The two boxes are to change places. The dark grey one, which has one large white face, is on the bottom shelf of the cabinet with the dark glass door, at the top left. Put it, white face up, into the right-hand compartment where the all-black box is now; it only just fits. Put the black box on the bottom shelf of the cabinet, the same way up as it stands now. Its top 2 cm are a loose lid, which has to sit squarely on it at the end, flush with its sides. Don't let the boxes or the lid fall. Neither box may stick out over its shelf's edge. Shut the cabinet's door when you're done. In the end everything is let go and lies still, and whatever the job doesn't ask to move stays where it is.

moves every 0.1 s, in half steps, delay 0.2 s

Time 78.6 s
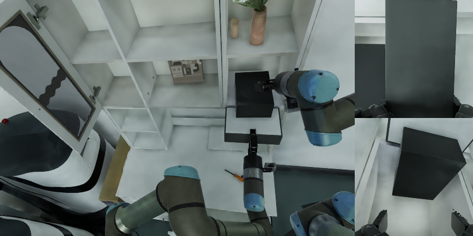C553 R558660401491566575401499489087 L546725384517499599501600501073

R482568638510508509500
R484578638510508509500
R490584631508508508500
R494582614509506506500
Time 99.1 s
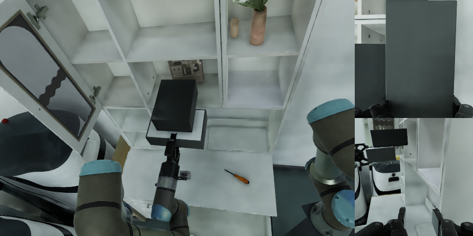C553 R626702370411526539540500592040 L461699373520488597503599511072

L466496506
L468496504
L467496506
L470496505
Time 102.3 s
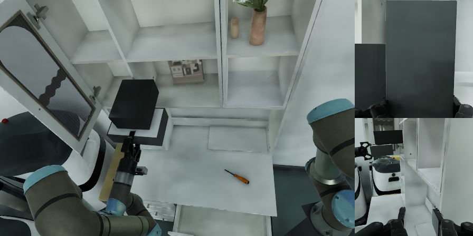C553 R626702370411526539540500592040 L415699381519489597503599511072

L470508505
L470510505
L472512503
L468512504
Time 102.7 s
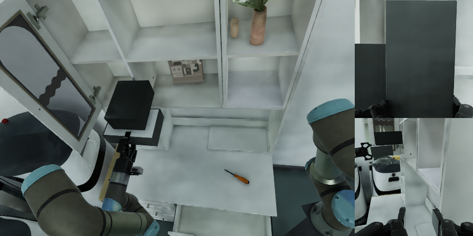C553 R626702370411526539540500592040 L410701382518489598502599511072

L470510505
L472508505
L474510504
L472512505
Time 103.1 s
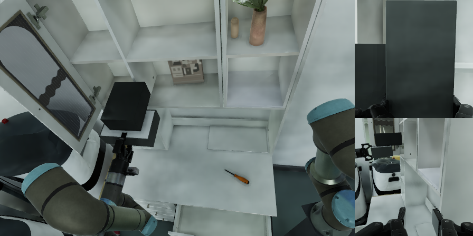C553 R626702370411526539540500592040 L405703383518489598502599511072

L470514505
L470514505
L474512504
L474514504
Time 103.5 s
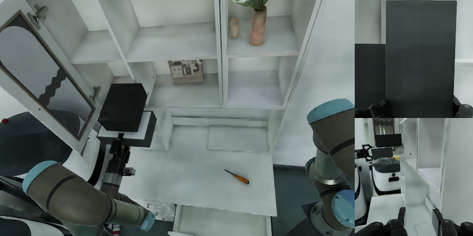C553 R626702370411526539540500592040 L400705384518489598502599511072

L476514504500498498490
L472516505
L472516505
L474514504
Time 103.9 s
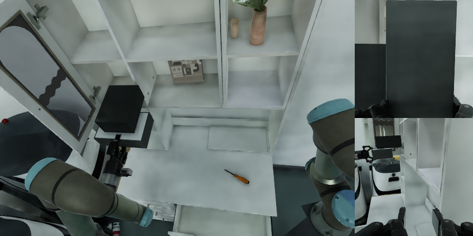C553 R626702370411526539540500592040 L395708384518489598503599511072

L477514502
L474514504
L472516505
L472516505
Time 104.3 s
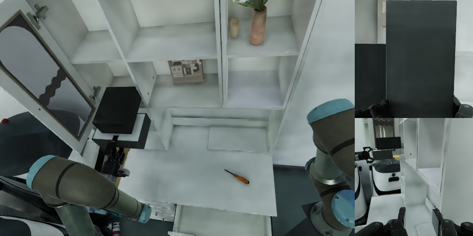C553 R626702370411526539540500592040 L391711385518489598503599511072

L477514502
L477514502
L476514504
L472516505
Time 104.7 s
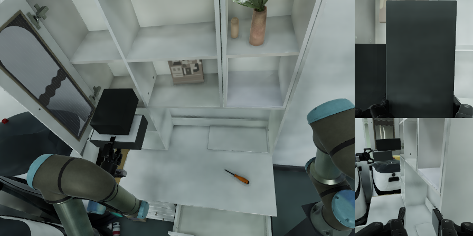C553 R626702370411526539540500592040 L386714386518489598503599511072

L472518505500498500490
L476514504
L479514509
L480514514
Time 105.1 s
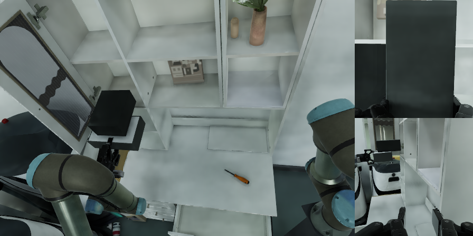C553 R626702370411526539540500592040 L382717387517489598503599510072

L479516519
L479516519
L484512515
L492510516
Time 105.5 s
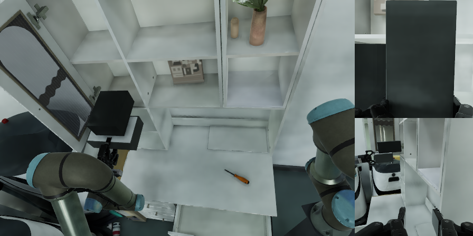C553 R626702370411526539540500592040 L378720390517489598503599511072

L497506520
L498506524
L497506520
L498506518
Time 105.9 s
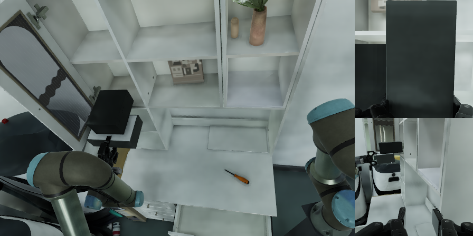C553 R626702370411526539540500592040 L377721393517489598503599511072

L498506518
L499504514
L499502512
L500502510
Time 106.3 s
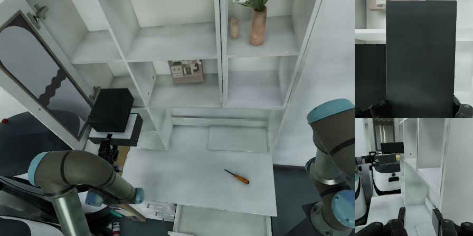C553 R626702370411526539540500592040 L377722397517489598503599511072

L499502512
L499504512
L500502510
L500502508
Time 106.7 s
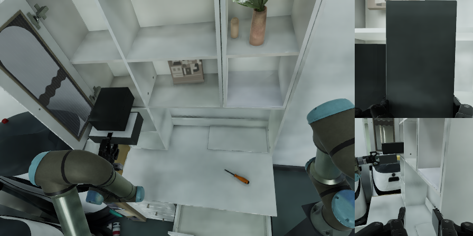C553 R626702370411526539540500592040 L377722399517489598503599511072

L500502508
L500502508
L500502506
L500502506
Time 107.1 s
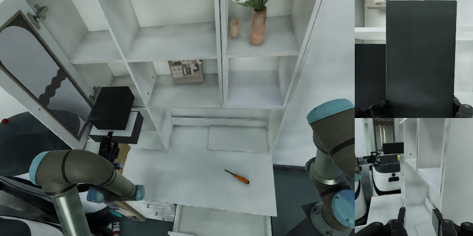C553 R626702370411526539540500592040 L377723400517489598503599511072

L500502506
L500502506
L500500506
L500502506
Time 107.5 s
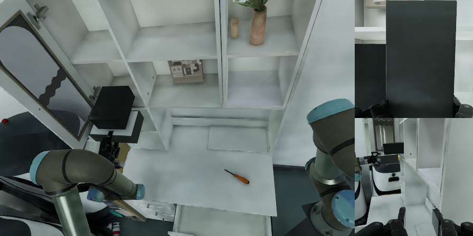C553 R626702370411526539540500592040 L377723401517489598503599511072

L500502506
L500502506
L500500506500498502490
L500502506
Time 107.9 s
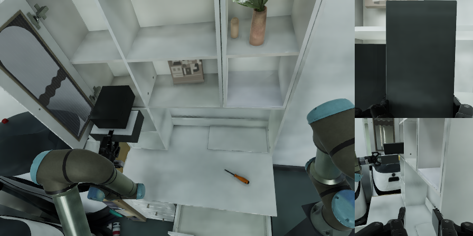C553 R626702370411526539540500592040 L377723402517489598503599511072

L501500504
hold
hold
hold
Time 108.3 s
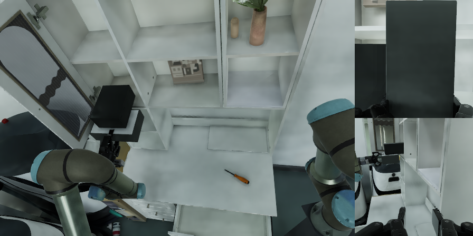C553 R626702370411526539540500592040 L377723403516490598502599510072

hold
L501506511498500500490
L503512519
L503514521
L503514521498500501490
L504514524
L505512520496500501490
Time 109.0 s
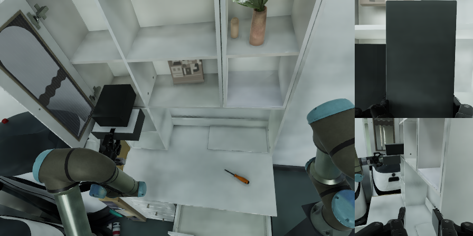C553 R626702370411526539540500592040 L378725406516491598502600509072

L505514520
L503514521496500501490
L503514521
L502506509491500502490
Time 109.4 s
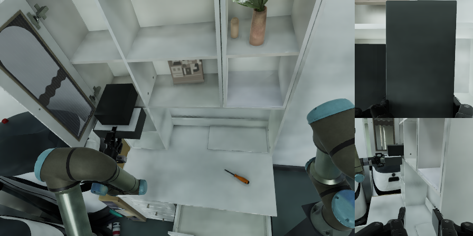C553 R626702370411526539540500592040 L379727411516493598501600507072

L500504498487500501490
L500500494485500502490
L498502493485500502490
L498500491485500502490
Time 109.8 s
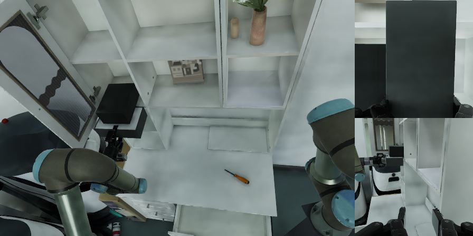C553 R626702370411526539540500592040 L379728411516499599500600501072

L497498487483500502490
L497498487483500502490
L495496486483500502490
L495496480483500504490
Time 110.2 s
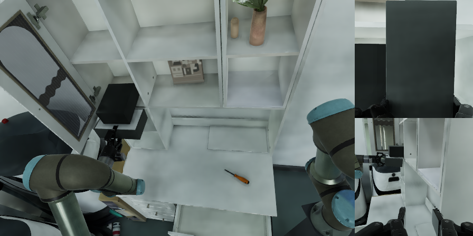C553 R626702370411526539540500592040 L379728410516510598499600490072

L494492474483500504490
L495490470484500504490
L493488469487500503490
L493490469487500501490
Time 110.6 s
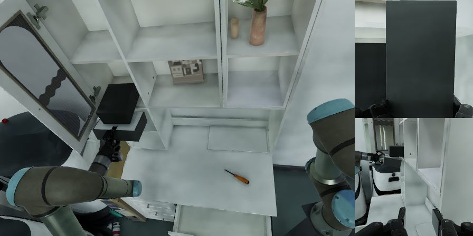C553 R626702370411526539540500592040 L378726406516520597497598480072

L494492474489500501490
L494492474492500500490
L495492472
L494490467494500500490
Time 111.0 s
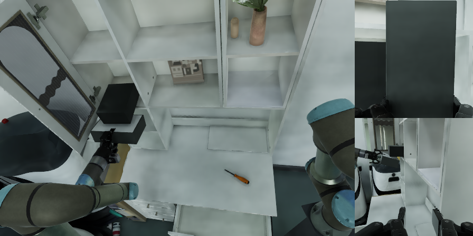C553 R626702370411526539540500592040 L377724401516527595496596473072

L494494474
L494492474
L495494472
L494490467
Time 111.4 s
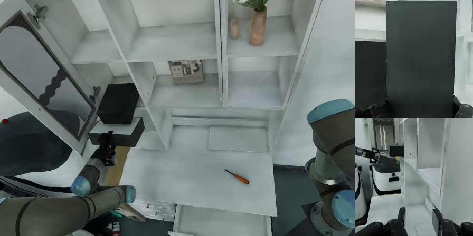C553 R626702370411526539540500592040 L377723396516529594495596471072

L494492474
L494492474
L495494472
L494492467
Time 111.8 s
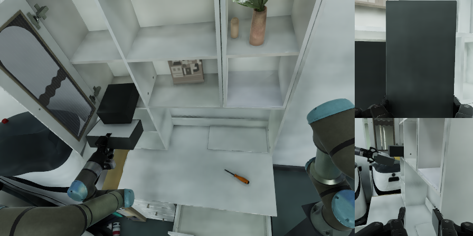C553 R626702370411526539540500592040 L376721391516529594495596471072

L494494474
L499496498
L501502519
L504502532
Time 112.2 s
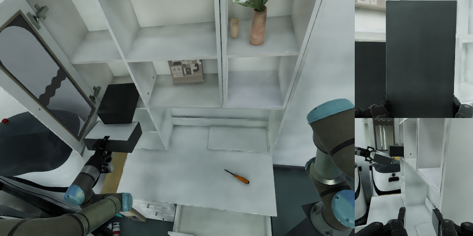C553 R626702370411526539540500592040 L375719387516529594495596471072

L504502524
L504500524
L504502526
L506502533
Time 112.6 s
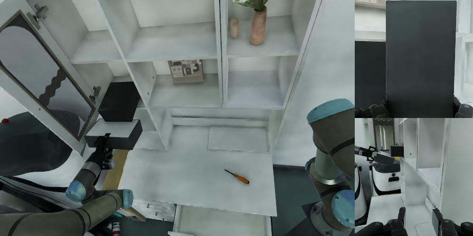C553 R626702370411526539540500592040 L376719392516529594495596471072

L504502524
L504502524
L504502524
L505502528
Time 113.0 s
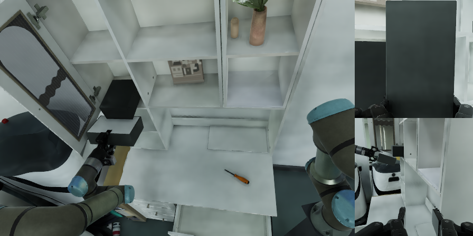C553 R626702370411526539540500592040 L376719396516529594495596471072

L504502524
L502502523
L503502521
L503502519
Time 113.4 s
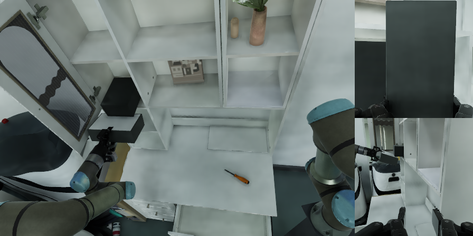C553 R626702370411526539540500592040 L377719401516529594495596471072

L504502517
L502502515
L502502515
L501504511
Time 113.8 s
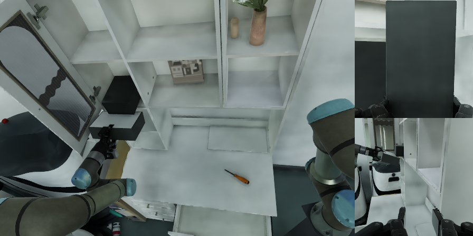C553 R626702370411526539540500592040 L378719404516529594495596471072

L501502511
L502502509
L501500511
L502504509
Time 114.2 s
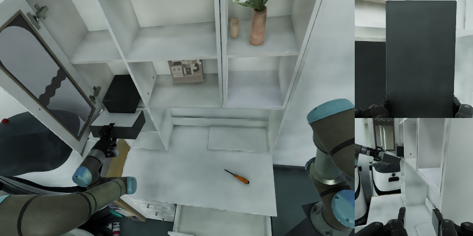C553 R626702370411526539540500592040 L378719406516529594495596471072

L500502508
L500502506
L500500506
L500502506
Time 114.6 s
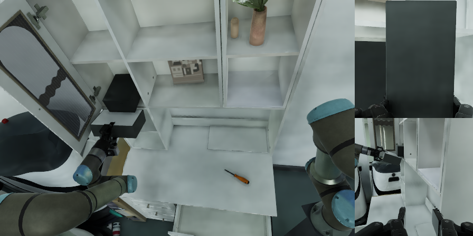C553 R626702370411526539540500592040 L378719408516529594495596471072

L500502506
L500502506
L500504506
L502504507
